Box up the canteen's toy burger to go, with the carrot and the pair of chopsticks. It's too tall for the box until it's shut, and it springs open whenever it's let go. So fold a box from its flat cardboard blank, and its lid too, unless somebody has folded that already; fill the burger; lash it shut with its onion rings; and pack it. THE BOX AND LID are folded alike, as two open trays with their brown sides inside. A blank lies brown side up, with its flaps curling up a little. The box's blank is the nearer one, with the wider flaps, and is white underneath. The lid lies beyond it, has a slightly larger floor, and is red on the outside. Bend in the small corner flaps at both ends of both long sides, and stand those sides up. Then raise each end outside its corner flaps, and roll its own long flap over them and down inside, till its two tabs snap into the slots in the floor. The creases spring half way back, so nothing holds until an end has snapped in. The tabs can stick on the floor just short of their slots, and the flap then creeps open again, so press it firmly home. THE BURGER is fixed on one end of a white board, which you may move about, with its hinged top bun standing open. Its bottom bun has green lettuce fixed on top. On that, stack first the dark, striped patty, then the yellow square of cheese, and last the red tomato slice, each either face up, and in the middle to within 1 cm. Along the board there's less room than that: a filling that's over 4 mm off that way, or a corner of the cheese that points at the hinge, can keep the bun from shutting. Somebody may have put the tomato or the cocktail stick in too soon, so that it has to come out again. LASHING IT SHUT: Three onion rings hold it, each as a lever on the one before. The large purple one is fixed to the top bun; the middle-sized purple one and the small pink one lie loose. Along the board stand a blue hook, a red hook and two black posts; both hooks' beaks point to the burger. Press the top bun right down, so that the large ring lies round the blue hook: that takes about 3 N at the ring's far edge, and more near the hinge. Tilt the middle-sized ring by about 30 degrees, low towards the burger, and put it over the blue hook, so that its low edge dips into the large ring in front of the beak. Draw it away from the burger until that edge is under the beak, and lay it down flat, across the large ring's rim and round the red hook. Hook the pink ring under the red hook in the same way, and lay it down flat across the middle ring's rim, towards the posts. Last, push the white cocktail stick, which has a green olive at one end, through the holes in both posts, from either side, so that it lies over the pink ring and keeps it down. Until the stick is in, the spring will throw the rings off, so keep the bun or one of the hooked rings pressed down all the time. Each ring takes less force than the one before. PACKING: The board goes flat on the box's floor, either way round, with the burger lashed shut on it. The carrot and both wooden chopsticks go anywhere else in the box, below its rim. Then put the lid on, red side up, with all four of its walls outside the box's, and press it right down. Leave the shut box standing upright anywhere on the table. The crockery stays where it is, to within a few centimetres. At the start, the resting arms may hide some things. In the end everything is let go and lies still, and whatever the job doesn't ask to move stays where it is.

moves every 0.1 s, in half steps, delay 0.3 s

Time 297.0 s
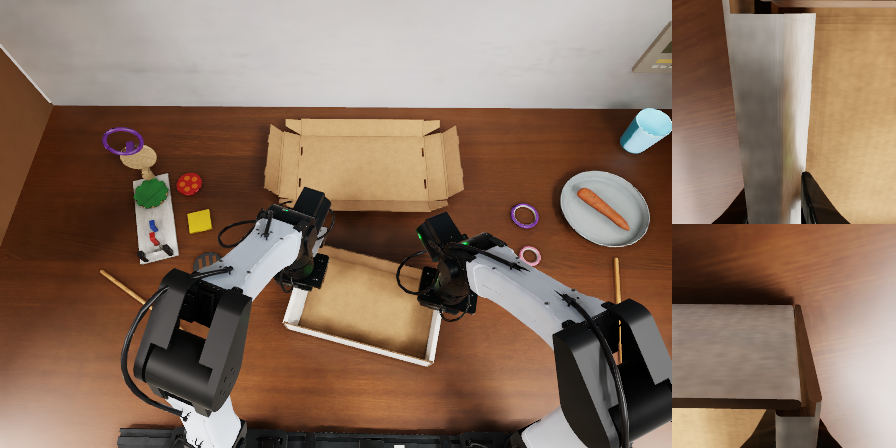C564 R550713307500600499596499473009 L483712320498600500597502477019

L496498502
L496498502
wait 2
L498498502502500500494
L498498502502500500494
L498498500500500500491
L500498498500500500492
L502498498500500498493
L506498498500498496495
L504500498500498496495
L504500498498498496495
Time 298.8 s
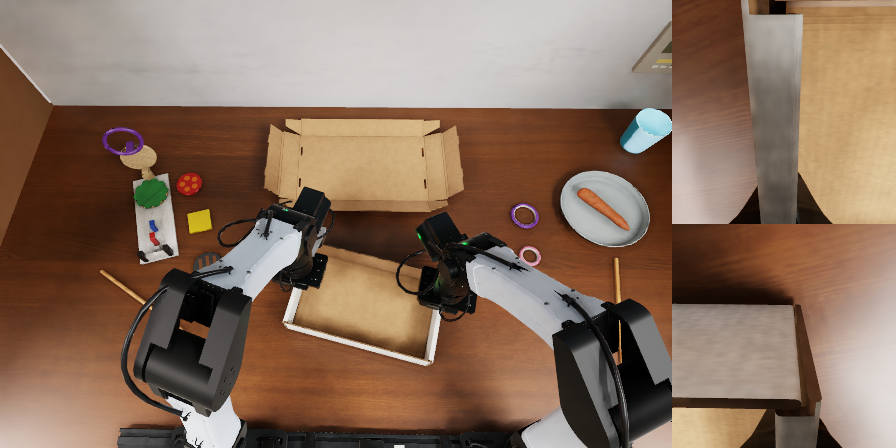C564 R550713307500600499596499473009 L483712320496600500597503476009

L504500498
L504500498
L504500498
L504500498
L504500498
hold
R495496480500496500500 L496494470500494500500
R490490463500490500500 L491490440500490500500
R490490461500492500500 L491488440500490500500
R490488461502492502500 L491486440504490502500
R489494457500492502500 L490492432506490502500
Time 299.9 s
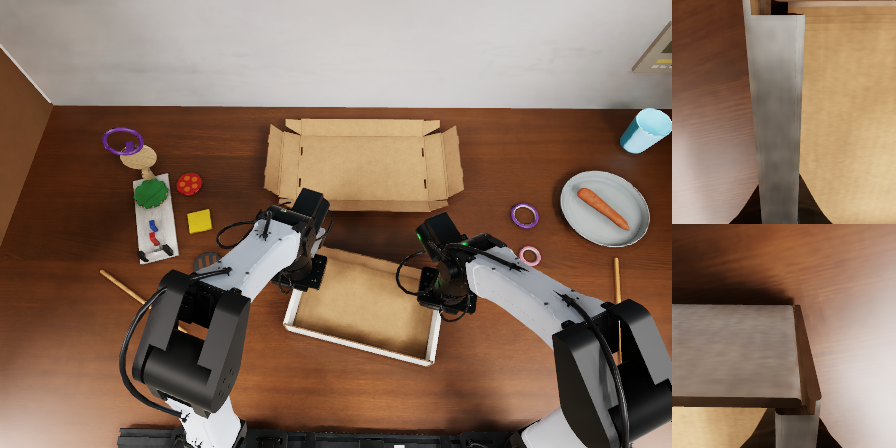C564 R550713306501600499597499475009 L482712317498600499598502478009

R492496462500494502500 L493494444504492502500
R490498461500494502500 L493496444504492502500
R489500453500492502500 L490498436504492504500
R490500459 L491498444504492504500
R490500461500494502500 L489496447506492504500
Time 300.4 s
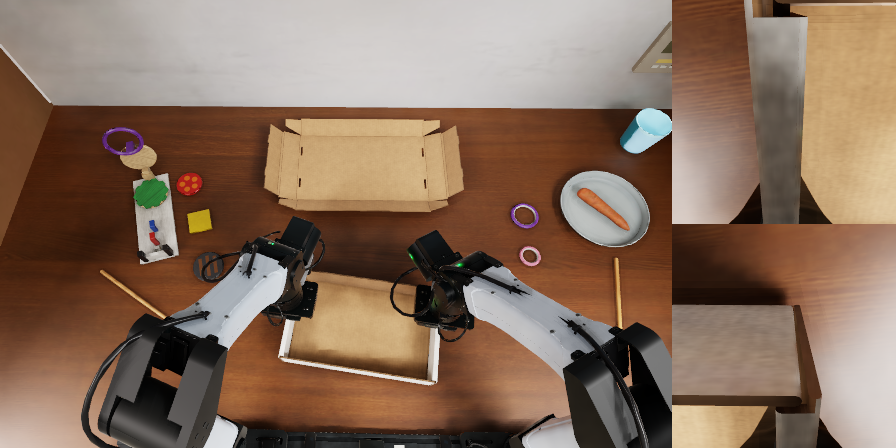C564 R547711298501600499599499484009 L479711304499600498599501487009

R490502463500494502500 L489498447506492504500
R490502461500494502500 L489500445506492504500
R494502472 L492500468504498506500
R494506472 L492502472504498506500
R494508472496500502500 L492504472504500506500
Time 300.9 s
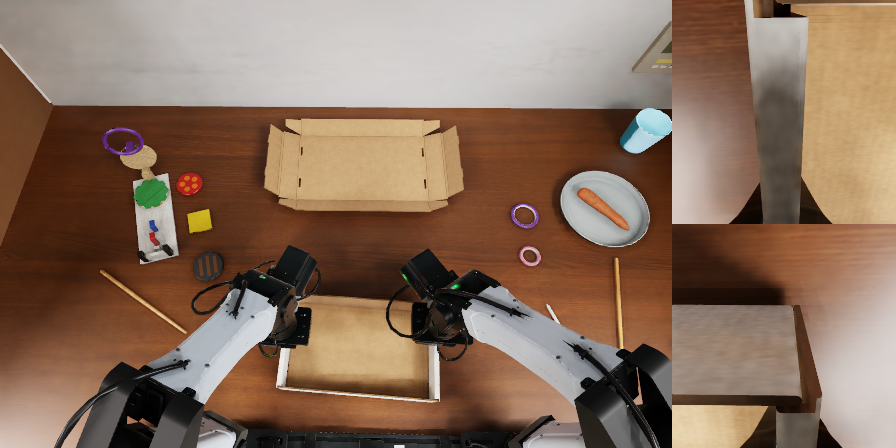C564 R545711290502600500600498492009 L477710290500600498600500495009

R492508470 L490504471504498506500
R492506472 L491502474504500506500
R495506474498502502500 L491502478504500506500
R495506474 L493502482504500506500
R495506474 L493502484504500506500
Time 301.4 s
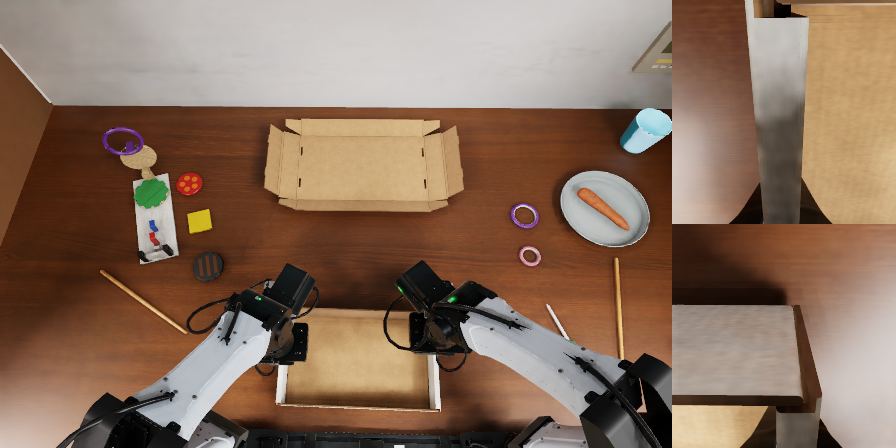C564 R544712287502600500600498496009 L476711284500600498600500499009

R495506476496502504500 L493502482504500506500
R495506478 L493502484504500506500
R495506480 L493502490504500506500
R497506484496504504500 L494500494504502506500
R497504484496504504500 L494500496504502506500
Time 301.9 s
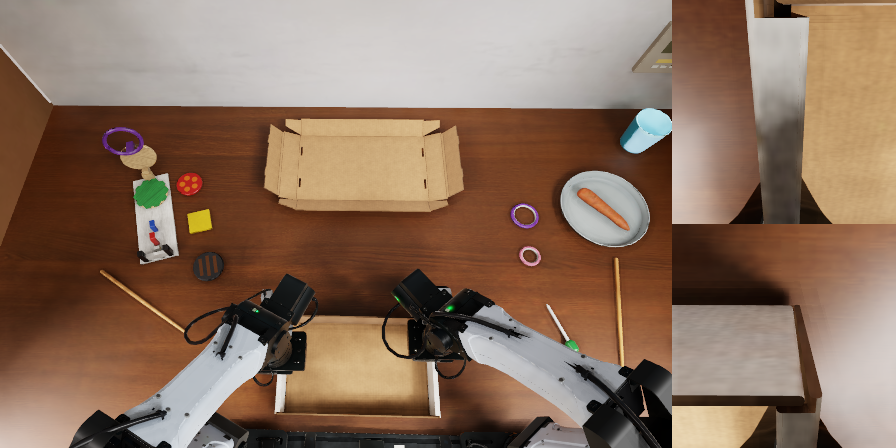C564 R544712285502600501600498497009 L476712281500600499600500500009

R497504484496504504500 L494500498504502506500
R497504484496504504500 L494500498504502506500
R497504484496504502500 L494500498504502506500
R497504486496504502500 L494500500502502506500
R495504490496504502500 L494500502502502506500
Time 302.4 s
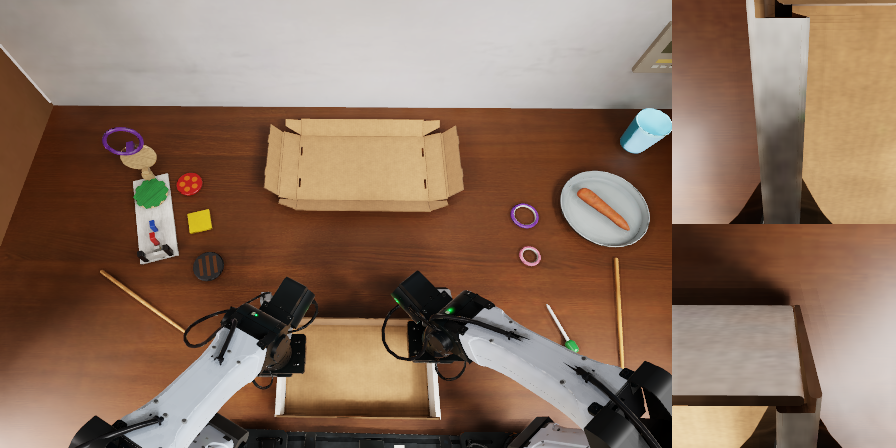C564 R544712285502600501600498497009 L476712281500600499600500501009

R498502492496504502500 L494500504502502506500
R498502494 L494500504
R496500494 L494500504
R496500496 L494500504
R496500496 L494500504
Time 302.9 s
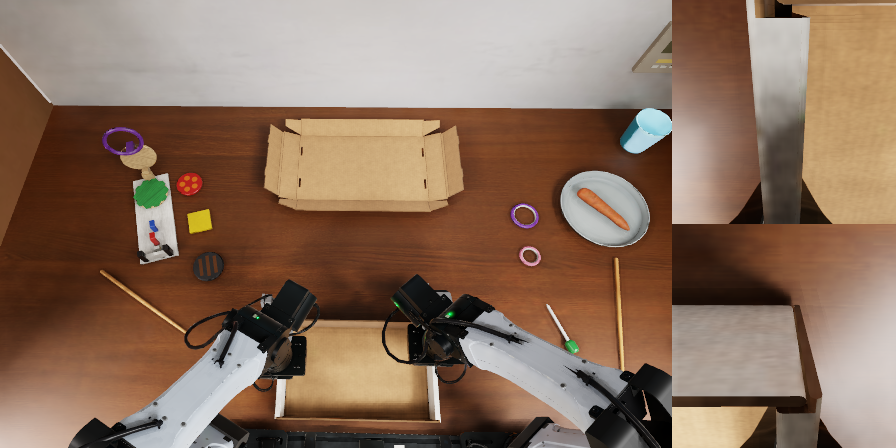C564 R544712283502600501600498497009 L476712280499600499600501500009

L496500504
L496500502
hold
hold
hold
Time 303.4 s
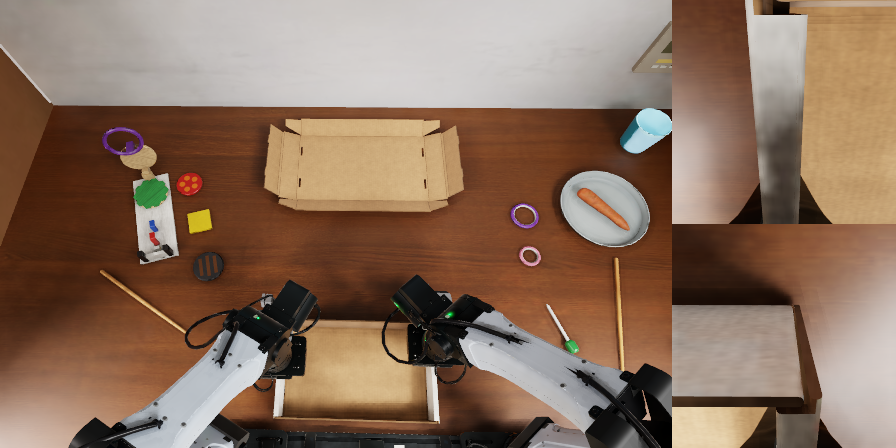C564 R543713283501600500600499496009 L475712280498600500600502499009

hold
R502500502500500500514 L500500502500500500514
R502500502500498500513 L502500502500500498511
R502500506504496500527 L508500498498502496526
R499500510504494500520 L518500491493506490519
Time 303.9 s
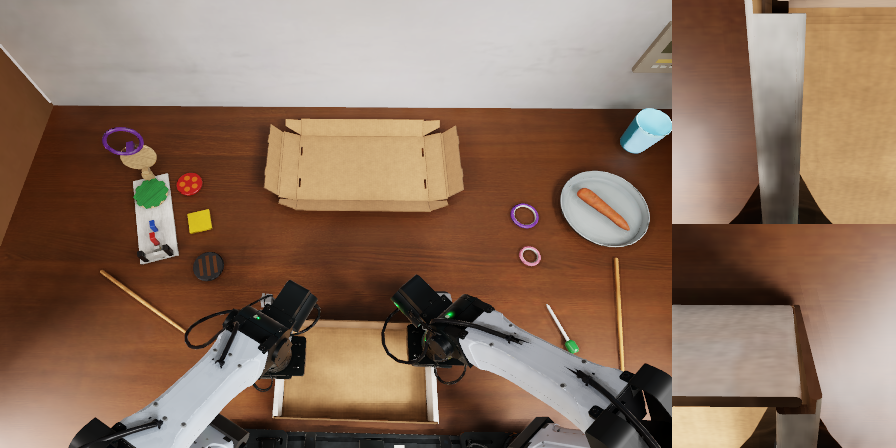C564 R543713282501600499600499495011 L474712280497600500600503500011

R501500510504492500530 L520500491493506488530
R501498512506492500521 L522500491493506488521
R499468512506492500510 L522470491493506488510
R500438508504492500500 L522440491493508488500
R491410517508494504500 L526414503499508486500
